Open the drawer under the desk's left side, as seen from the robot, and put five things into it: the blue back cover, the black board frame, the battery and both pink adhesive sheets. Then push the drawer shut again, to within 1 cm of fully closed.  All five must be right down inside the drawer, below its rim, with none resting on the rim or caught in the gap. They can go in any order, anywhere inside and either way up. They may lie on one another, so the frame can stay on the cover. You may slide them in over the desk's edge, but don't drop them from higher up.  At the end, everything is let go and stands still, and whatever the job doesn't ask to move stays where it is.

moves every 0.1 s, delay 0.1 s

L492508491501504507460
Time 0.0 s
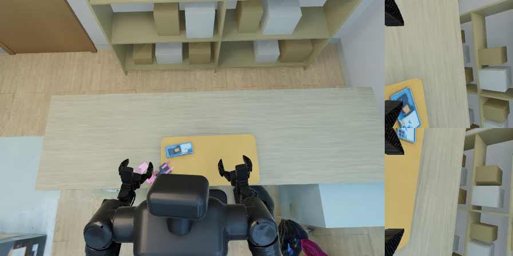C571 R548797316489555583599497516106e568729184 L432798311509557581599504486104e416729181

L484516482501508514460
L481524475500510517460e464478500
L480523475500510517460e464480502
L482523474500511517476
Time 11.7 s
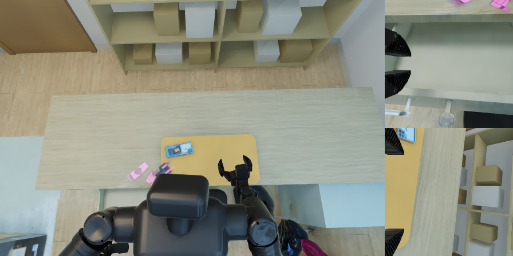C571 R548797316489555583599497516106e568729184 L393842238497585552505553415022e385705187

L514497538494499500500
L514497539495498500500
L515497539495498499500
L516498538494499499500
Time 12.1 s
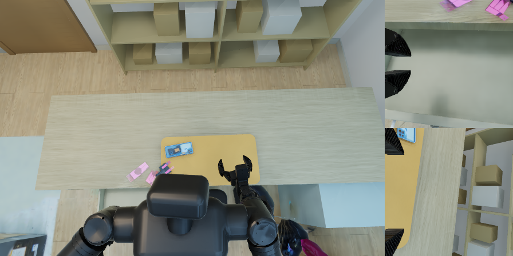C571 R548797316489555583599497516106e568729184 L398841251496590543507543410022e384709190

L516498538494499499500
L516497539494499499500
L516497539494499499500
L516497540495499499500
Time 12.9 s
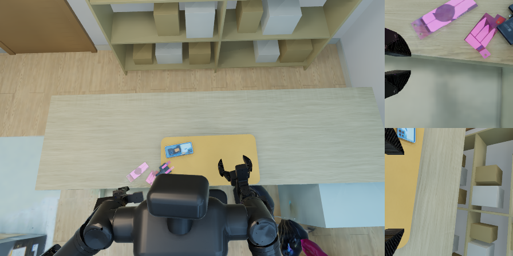C571 R548797316489555583599497516106e568729184 L409841277497598521512522403022e383728204

L515497539495498499500
L515498538494498499500
L515498538494498500500
L515499538494499500500
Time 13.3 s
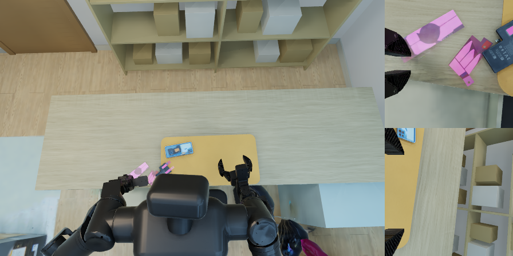C571 R548797316489555583599497516106e568729184 L414841290498599511514511402022e385739215

L510499525497499499500
L507500522498499499500
L508502518496499500500
L509501522497499500500
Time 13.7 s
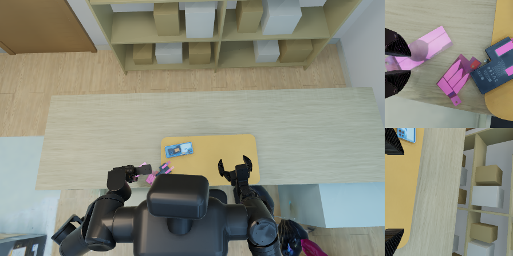C571 R548797316489555583599497516106e568729184 L418841299499600505515505401022e388746225

L506500516
L504503512498499500500
L504505509
L504505509499500500500
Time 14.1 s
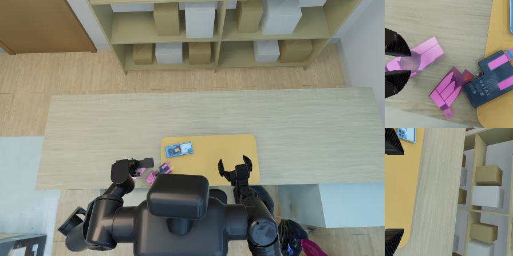C571 R548797316489555583599497516106e568729184 L420843304499600502516502401022e391749231

L503504507498500500500
L502505505
L502506504
L502507502
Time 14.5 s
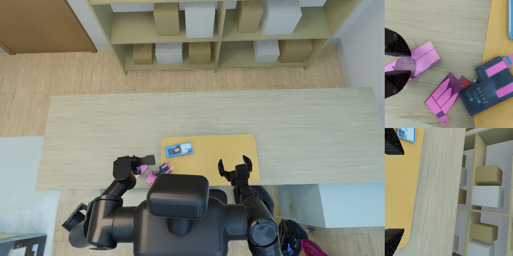C571 R548797316489555583599497516106e568729184 L420845306498600500516501401022e393751234

L502505501
L501502501
hold
hold
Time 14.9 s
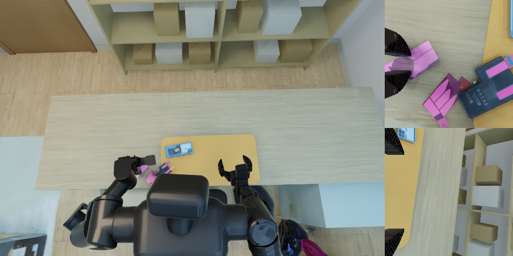C571 R548797316489555583599497516106e568729184 L421846306499600500516501401022e393751234

hold
L500503501
L499505501
L498505501
L499504501
L499503501
